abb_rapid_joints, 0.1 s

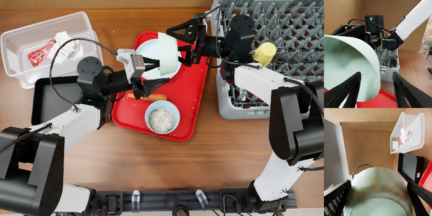R joints 11 115 68 43 -71 86, 435 -4 240, 15 99 -2, -2 -2 -100, 91. L joints -11 97 40 54 64 1, 344 22 240, 23 -97 -1, -97 -23 2, 52. Camera 66 30 789, 30 -1 -95, -2 -100 0
T_ROB_R: MoveAbsJ [11.1,115.4,68.0,43.5,-70.6,85.6], vmax, fine, tool0;
T_ROB_R: g_MoveTo 91.1;
T_ROB_L: MoveAbsJ [-11.1,96.8,40.4,54.2,64.3,0.9], vmax, fine, tool0;
T_ROB_L: g_MoveTo 52.2;

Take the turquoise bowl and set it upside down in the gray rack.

T_ROB_R: MoveAbsJ [10.7,115.1,67.7,43.1,-70.5,85.6], vmax, fine, tool0;
T_ROB_R: g_MoveTo 50.8;
T_ROB_L: MoveAbsJ [-10.9,96.8,40.6,53.9,65.2,1.6], vmax, fine, tool0;
T_ROB_L: g_MoveTo 52.3;
